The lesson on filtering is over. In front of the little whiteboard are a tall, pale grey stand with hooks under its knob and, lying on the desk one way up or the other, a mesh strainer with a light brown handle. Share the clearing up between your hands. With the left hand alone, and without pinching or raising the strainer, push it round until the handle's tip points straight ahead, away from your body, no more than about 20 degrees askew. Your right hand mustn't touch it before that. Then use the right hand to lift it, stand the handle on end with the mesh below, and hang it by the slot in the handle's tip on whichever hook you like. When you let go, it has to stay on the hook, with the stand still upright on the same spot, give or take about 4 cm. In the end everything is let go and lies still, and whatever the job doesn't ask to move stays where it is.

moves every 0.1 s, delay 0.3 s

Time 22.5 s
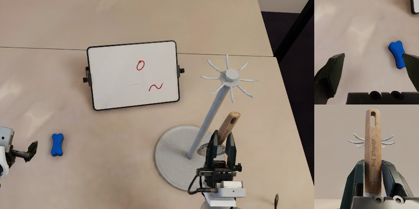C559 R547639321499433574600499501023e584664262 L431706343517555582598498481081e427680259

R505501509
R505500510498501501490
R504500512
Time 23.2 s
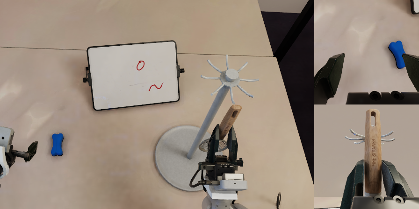C559 R548640325500435576600499500023e584664263 L431706343517555582598498481081e427680259

R501501509
R500501508
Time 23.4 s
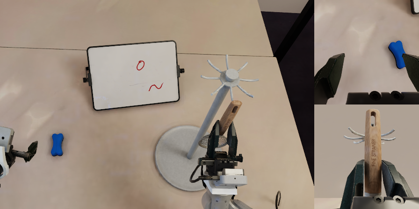C559 R549639326500434575600500500023e583665264 L431706343517555582598498481081e427680259

R500501509
R500501507
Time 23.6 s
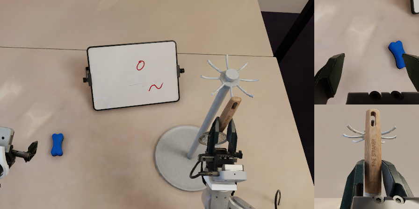C559 R549639328500434576600500500023e583666265 L431706343517555582598498481081e427680259

R500502506
R500503507
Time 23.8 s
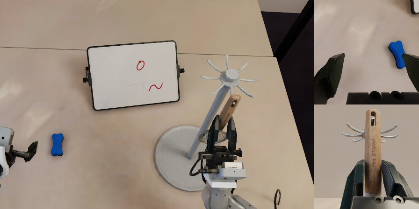C559 R549639330500435576600500500023e583666266 L431706343517555582598498481081e427680259

R500502506
R500500503
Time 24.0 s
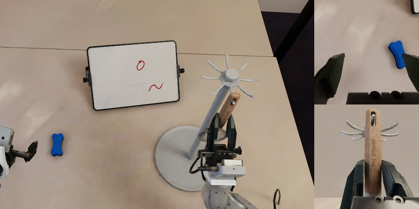C559 R549640331500435576600500500023e582667267 L431706343517555582598498481081e427680259

hold
hold
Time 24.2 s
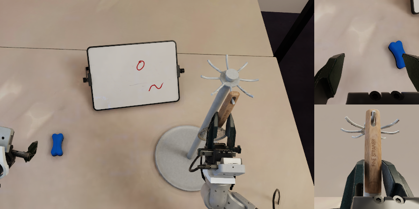C559 R549641332500435576600500499023e582668267 L431706343517555582598498481081e427680259

hold
hold
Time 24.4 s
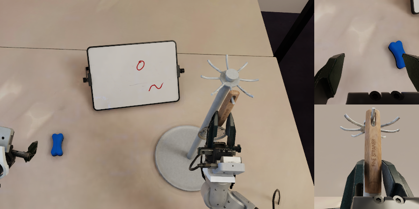C559 R549641333500435576600499499023e582668267 L431706343517555582598498481081e427680259

R499499500500500500522
R499500500500500500522
R499500500500500500517
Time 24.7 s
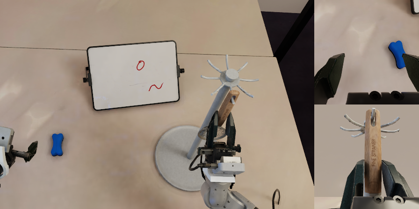C559 R549641333500435576600500499023e582668268 L431706343517555582598498481081e427680259

hold
hold
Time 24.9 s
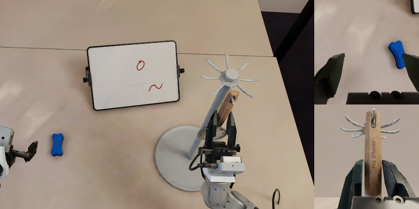C559 R549641333500435576600500499026e582668268 L431706343517555582598498481081e427680259

hold
hold
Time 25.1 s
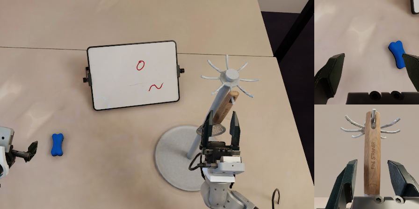C559 R549641333500435576600500500043e582668268 L431706343517555582598498481081e427680259

R500500499500500500509
R500500498500500500509
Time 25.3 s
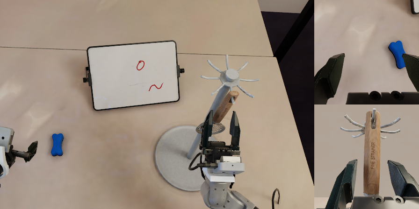C559 R549641333500435576600499499043e582668268 L431706343517555582598498481081e427680259

R500505487500500500511
R500509478500500500507
R499509474
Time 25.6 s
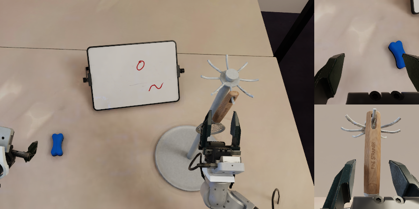C559 R548641333500435576600500500049e582668268 L431706343517555582598498481081e427680259

R498504482
R498503485501499500507
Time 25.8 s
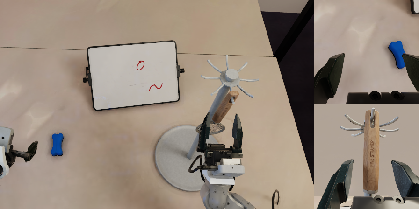C559 R549642331501436577600500499056e582668266 L431706343517555582598498481081e427680259

R499504487501500500507
R499505486
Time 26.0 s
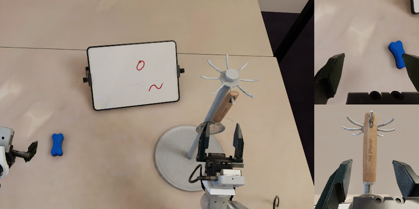C559 R549644327501436577600500499058e583667264 L431706343517555582598498481081e427680259

R499504488
R499504490
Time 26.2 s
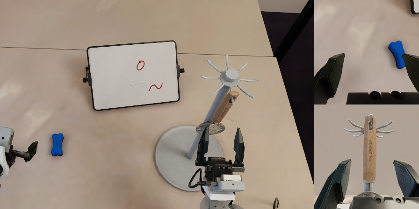C559 R549644324501435576600500499062e584667263 L431706343517555582598498481081e427680259

R499504491
R499504491
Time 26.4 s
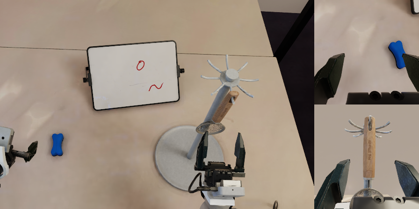C559 R549645323501435576600501499064e584667262 L431706343517555582598498481081e427680259

R499504491
R499503493
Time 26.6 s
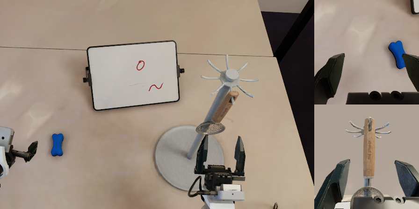C559 R549646321501435576600501499064e584667261 L431706343517555582598498481081e427680259

R499502496e501504494
R499502498e501504495
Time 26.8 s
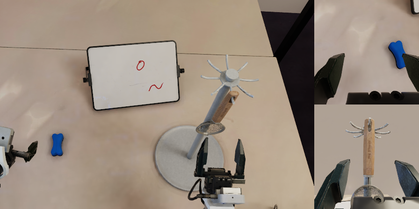C559 R549646319501435576600501499064e584666260 L431706343517555582598498481081e427680259

hold
hold
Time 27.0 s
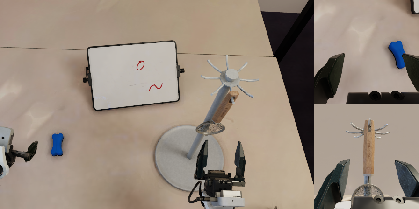C559 R549647318501435576600501499064e585667260 L431706343517555582598498481081e427680259

hold
hold
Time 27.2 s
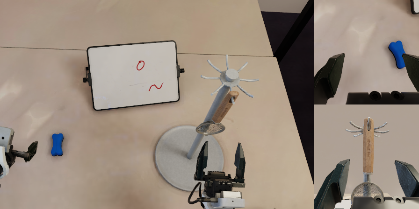C559 R549647318502435576600501499064e585667259 L431706343517555582598498481081e427680259

hold
hold
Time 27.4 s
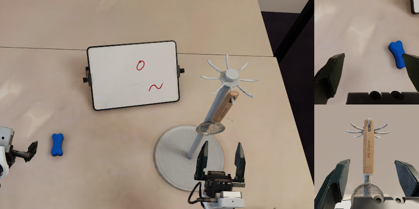C559 R549647318501435576600501499064e585667259 L431706343517555582598498481081e427680259

hold
hold
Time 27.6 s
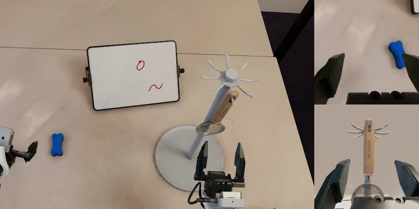C559 R549647318501435576600500499064e585667259 L431706343517555582598498481081e427680259

hold
hold
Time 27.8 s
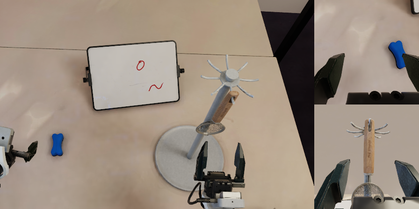C559 R549647318501435576600500499064e585667259 L431706343517555582598498481081e427680259

hold
hold
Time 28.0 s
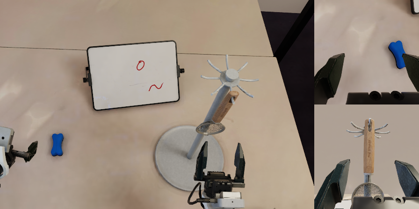C559 R549647318501435576600500499064e585667259 L431706343517555582598498481081e427680259

hold
hold
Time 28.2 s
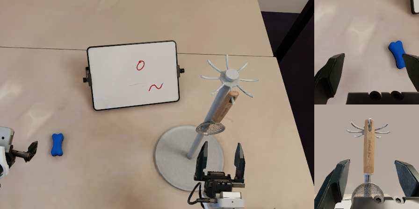C559 R549647318501435576600500499064e585667259 L431706343517555582598498481081e427680259

hold
hold
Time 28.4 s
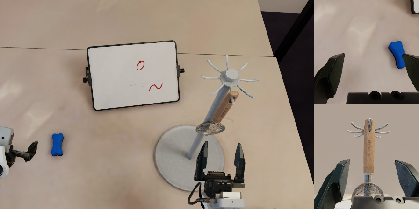C559 R549647318501435576600500499064e585667259 L431706343517555582598498481081e427680259

done
